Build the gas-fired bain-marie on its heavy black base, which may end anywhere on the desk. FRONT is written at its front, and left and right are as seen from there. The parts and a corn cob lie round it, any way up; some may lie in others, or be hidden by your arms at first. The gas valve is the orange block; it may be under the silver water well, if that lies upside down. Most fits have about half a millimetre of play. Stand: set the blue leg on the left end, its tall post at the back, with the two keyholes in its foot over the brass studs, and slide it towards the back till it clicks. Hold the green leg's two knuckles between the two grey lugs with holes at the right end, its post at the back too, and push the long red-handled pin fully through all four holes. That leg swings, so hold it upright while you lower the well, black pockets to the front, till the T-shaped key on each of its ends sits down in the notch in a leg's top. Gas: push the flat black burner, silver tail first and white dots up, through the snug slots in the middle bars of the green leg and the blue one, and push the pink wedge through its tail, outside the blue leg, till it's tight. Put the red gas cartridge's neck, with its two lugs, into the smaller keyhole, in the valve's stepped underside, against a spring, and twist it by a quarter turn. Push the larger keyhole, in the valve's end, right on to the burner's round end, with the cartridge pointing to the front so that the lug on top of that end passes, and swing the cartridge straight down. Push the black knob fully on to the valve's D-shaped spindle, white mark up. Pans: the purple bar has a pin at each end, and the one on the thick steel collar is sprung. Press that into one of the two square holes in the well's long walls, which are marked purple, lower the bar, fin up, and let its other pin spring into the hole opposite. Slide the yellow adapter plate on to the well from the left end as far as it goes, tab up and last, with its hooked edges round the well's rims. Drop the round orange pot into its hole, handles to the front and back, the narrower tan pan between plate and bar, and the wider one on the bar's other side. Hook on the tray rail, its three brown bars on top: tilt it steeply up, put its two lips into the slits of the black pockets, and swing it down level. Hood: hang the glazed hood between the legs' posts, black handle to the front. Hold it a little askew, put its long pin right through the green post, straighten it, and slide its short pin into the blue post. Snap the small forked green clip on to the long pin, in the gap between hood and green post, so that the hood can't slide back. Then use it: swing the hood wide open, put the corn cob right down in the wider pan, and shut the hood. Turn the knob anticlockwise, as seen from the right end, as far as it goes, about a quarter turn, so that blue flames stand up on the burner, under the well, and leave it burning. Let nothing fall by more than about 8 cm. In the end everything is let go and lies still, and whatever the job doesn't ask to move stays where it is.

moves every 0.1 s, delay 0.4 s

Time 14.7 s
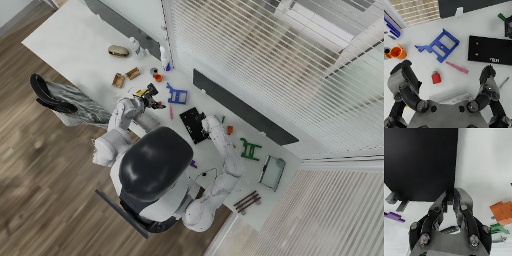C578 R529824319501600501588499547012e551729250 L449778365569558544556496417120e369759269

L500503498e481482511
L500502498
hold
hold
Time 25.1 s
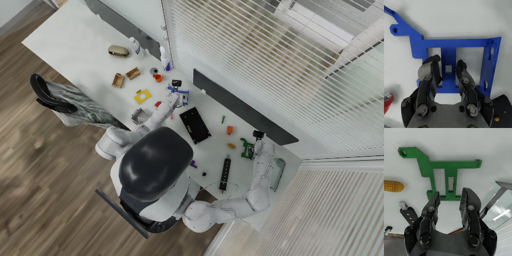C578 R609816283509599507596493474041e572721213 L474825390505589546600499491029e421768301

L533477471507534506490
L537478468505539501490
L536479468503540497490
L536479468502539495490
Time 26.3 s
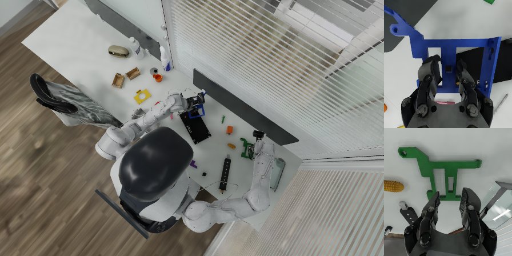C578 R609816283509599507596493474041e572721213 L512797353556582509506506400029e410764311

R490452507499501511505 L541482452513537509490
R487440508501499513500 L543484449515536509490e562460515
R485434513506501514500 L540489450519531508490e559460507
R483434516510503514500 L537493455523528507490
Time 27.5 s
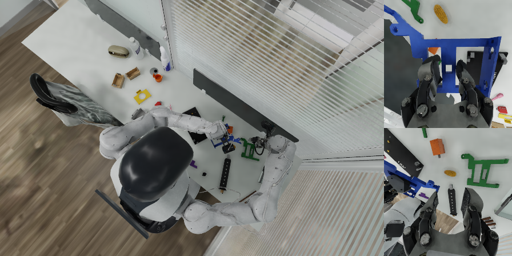C578 R592775294472593526587535465049e574710209 L549786301532595504411531466029e453739321

R447484528484519511500 L501502500503501494490
R454490524486519509500
R465495517492512504500 L500499502
R475498514497505499500 L500499502
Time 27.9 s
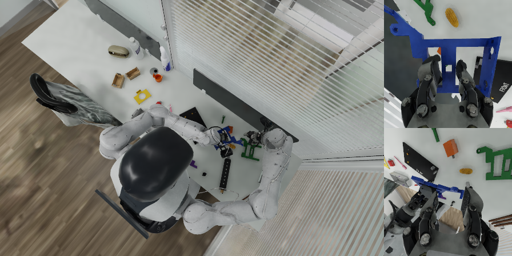C578 R578769302465591520569540440049e574707214 L552789298550586513420551470029e449740324

R487499506e499490503 L500499502e502492505
R494499502e500490501 L500499502e502492505
R501499499 L501498503
L501498502
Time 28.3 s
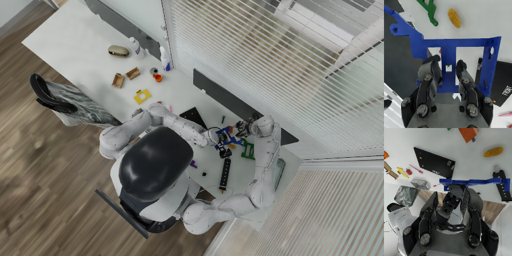C578 R564767310463591516553535422049e572705223 L552789298551585512420552470029e448739325

L501498502
L501498502
L500499502
hold
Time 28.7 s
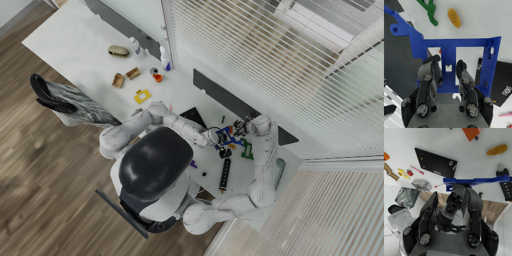C578 R563767310463591516553535423049e572703223 L552789298551585512420552470029e448738326

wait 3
R497508503
R494515505
R491519504
R493516503499501501500
R494513502e499498504
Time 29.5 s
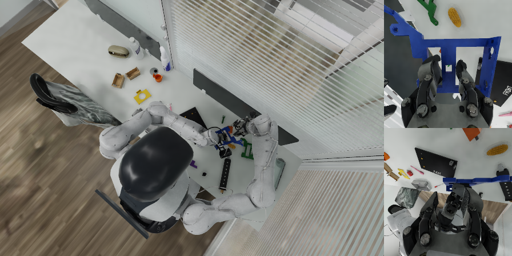C578 R563767311463592516553535423049e572704224 L552789298551585512420552471029e448738326

R495510502e499495504
R499508501
R498506501
R497506501
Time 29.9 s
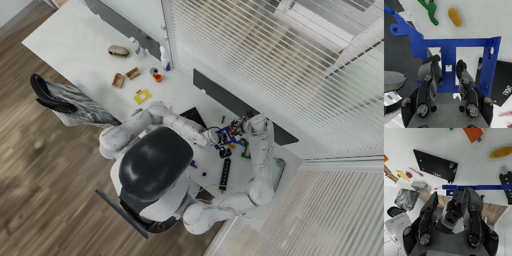C578 R559774312462591516552535422049e571706225 L552789299551585513420552471029e448738326

R496507501
R496507501
R497506501e499495503
R498503501501499501460e499494502
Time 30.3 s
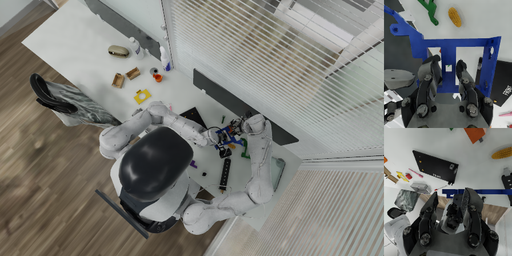C578 R559776313463592516552534422049e571705226 L552789299551585513420552471029e448738326

R501501500500499500460
R501500500500500500464
R501500500500500500466
R501500500500500500466
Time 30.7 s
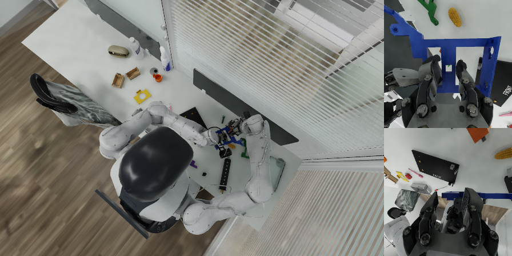C578 R557778313462591515552535422036e571705227 L552789299551585513420552471029e448738326

R501500499500500500466
hold
hold
hold
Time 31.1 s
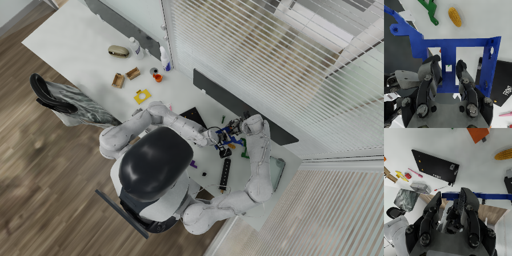C578 R557778313462591516552535422035e570705227 L552789299551585513420552471029e448738326

hold
L500500500500500500514
L500500500500500500512
L500500500500500500510
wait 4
L492487498
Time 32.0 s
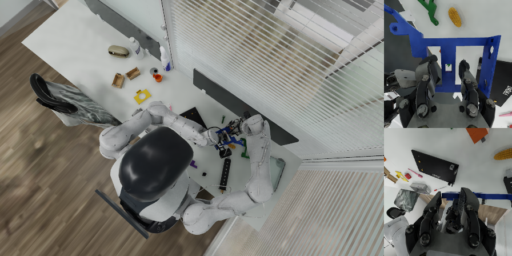C578 R558778313462591516552535422035e571705227 L552789299551585513420553471040e448738327

L484474496
L482472500498499498500
L481477506495497497500
L483487512494495497500e479492519
L486495514493495497500e478492518
L483499522491493495500
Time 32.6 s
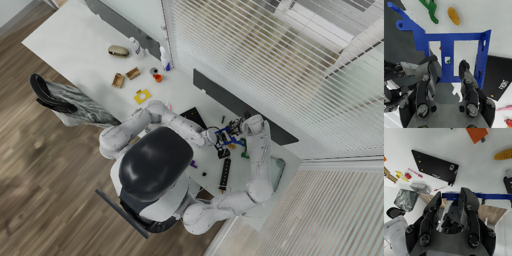C578 R558778313462591516552535422035e571705227 L547783298551585512420552470040e446737329

L478500529488489493500
L466502541486480492500
L458502550485473491500
L453504554487468491500
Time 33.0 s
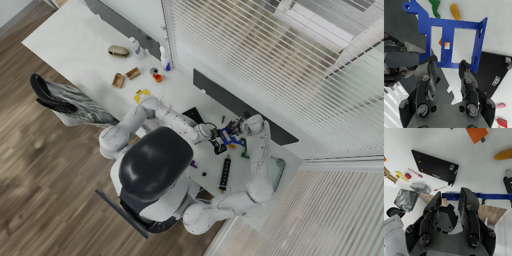C578 R558778313462591516552535422035e571705227 L540777303556583507427553457040e434736336

L452505554490465491500
L451506552492465493500
L450508552492465495500
L451508552492467496500e462503488
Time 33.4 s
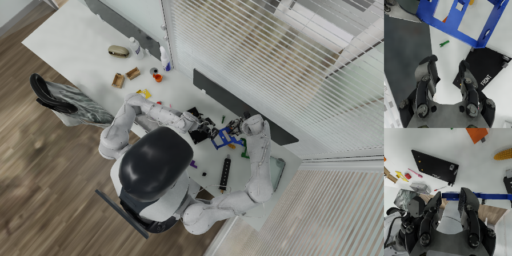C578 R558778313462591516552535422035e571705227 L525777324564576514457550425040e412739339

L451509553492470498500e466501489
L451510553491474499500
L451511553490478499500
L450511556491483499500
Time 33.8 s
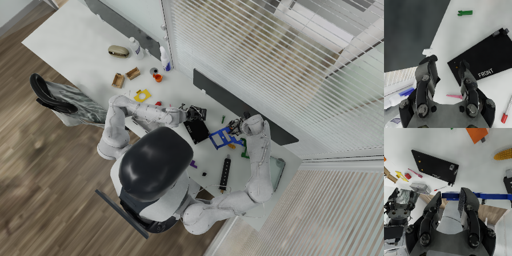C578 R558778313462591516552535422035e571705227 L506779346558573536505542409040e392740336

L450510557493486499500
L449510556496488498500
L450511554497490497500
L455511547499492498500e477487490
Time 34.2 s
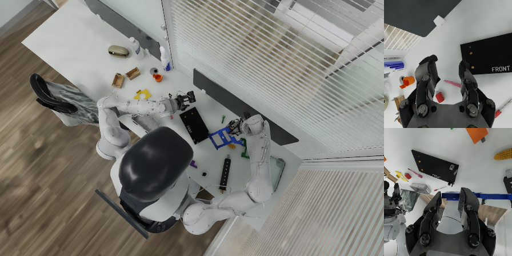C578 R558778313462591516552535422035e571705227 L487783367547578542534528410040e379736333

L461510541502493498500e483492490
L472509527502495498500
L479508519501496500500
L490504509
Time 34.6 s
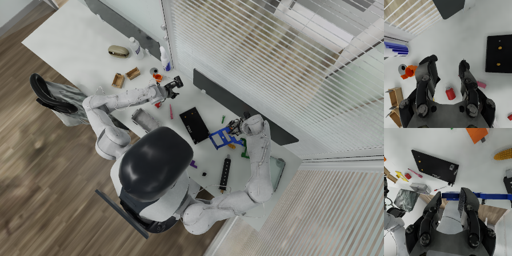C578 R558778313462591516552535422035e571705227 L468786388545577545547522415040e368728331

L496502503
hold
hold
hold
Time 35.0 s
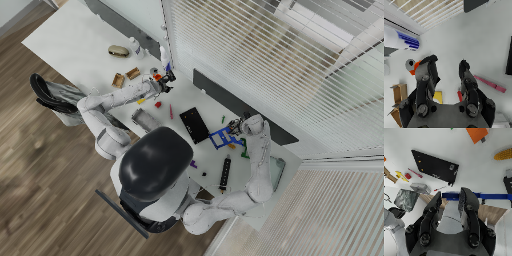C578 R558778313462591516552535422035e571705227 L460788397544575549552523418040e364726329

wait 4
R488499505503494499490
R477498509506488499490
R458497516510479497490
R448498520512473495490
R437496523516470496490
R436495526519470497490
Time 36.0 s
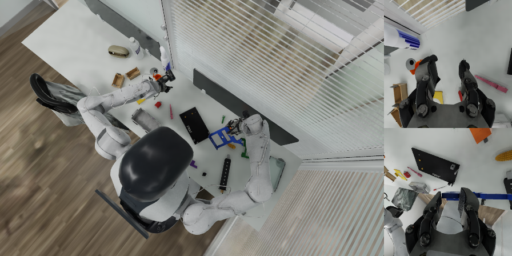C578 R553778315461591516559538429035e570704229 L460789396544576549552523418040e364726329

R435497526521471496490e490514518
R435499527524472495490e489518518
R433503529525473494490
R435508529526474491490
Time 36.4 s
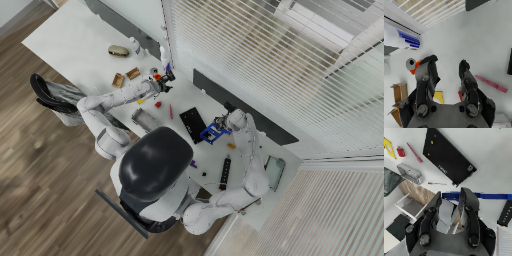C578 R530776325459589520583545469035e567705235 L460789396544576549552523418040e364726329

R438515529527478488490
R442521529527483486490e479521522
R452522524523489488490e480523519
R459521519518494491490
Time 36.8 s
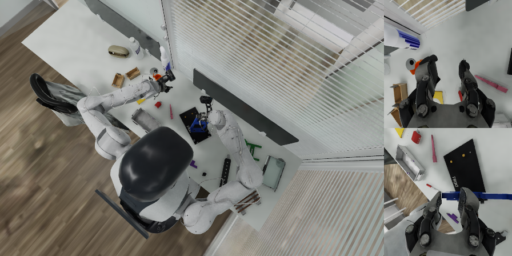C578 R504776338458584535591536521035e561711244 L460789396544576549552523418040e364726329

R474517513511497492490
R481512508507498494490
R492505506504499497490
R496502502
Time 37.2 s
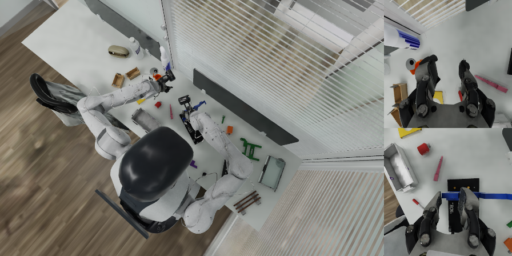C578 R485783349467576556590507544035e554716252 L460789396544576549552523418040e364726329

hold
hold
hold
L499507488503508498483
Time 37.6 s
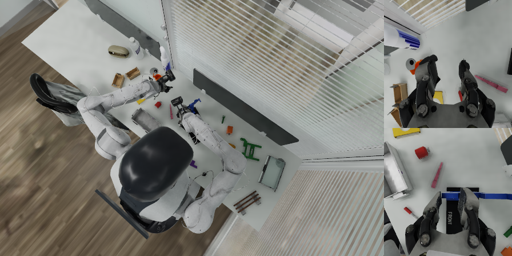C578 R480786351469574559589500546035e550718255 L460789396544576549552523418040e364726329

L498515476505516496483
L495523469504517498490
L495523470504516498500
L497518474504514498500
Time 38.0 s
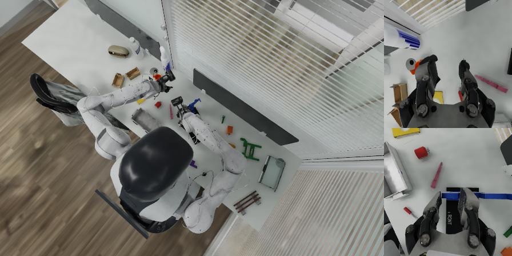C578 R480786351469574560589500546035e550718255 L461789396548573549549524416034e362724328

L497516478504510500500
L501520467511516501500
L503526453517523501500
L508533439520527503500
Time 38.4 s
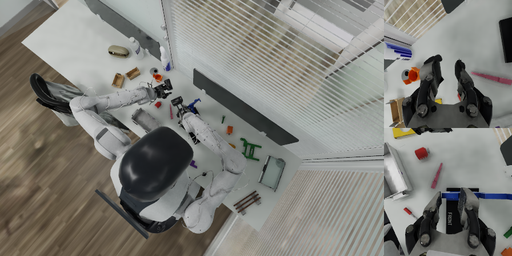C578 R480786351469574560589500546035e549718255 L460796385561567541530529409024e357719326

L514533434524529504500
L519526439523523504500
L518521449521517505500
L516512463515511504500
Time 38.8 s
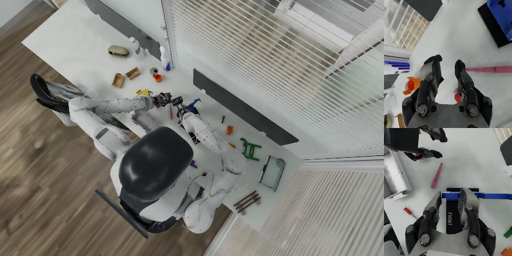C578 R480786351469574560589500546035e549718255 L462804369572559537501552415024e356720323

L514507475509507503500e503518490
L509502489505503501500e501511493
L503500495
hold
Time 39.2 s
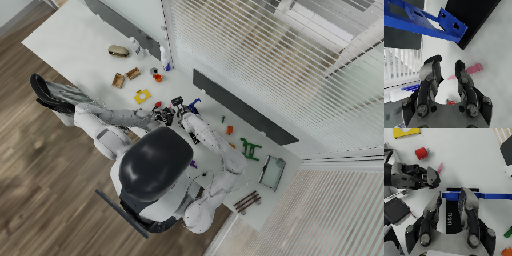C578 R480786351469574560589500546035e549718255 L468813348577554533474574438024e357728319

hold
hold
hold
hold
